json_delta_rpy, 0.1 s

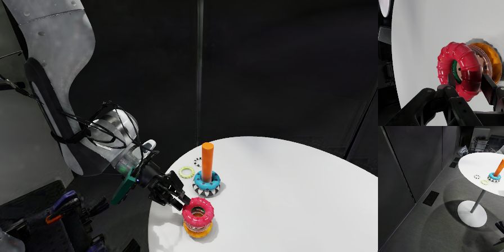R 428 -201 84, 34 -75 -57, -25 51 -82, 40. Camera 186 -484 542, 61 63 -47, 72 -70 -1

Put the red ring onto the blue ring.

{}
